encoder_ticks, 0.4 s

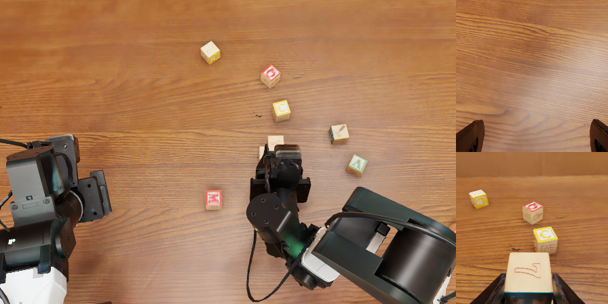R joints 54 113 25 62 51 20, 321 -39 75, 97 1 -25, 1 -100 -1, 29. L joints 11 50 38 -44 0 0, 236 292 153, 55 9 -83, 17 -99 0, 71. Camera 12 33 907, 35 2 -94, -1 -100 -2
2658,3330,2331,2757,2627,2277,29,2168,2616,2475,1550,2047,2052,71

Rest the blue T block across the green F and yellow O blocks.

2654,3384,2333,2793,2623,2275,16,2168,2616,2475,1550,2047,2052,72
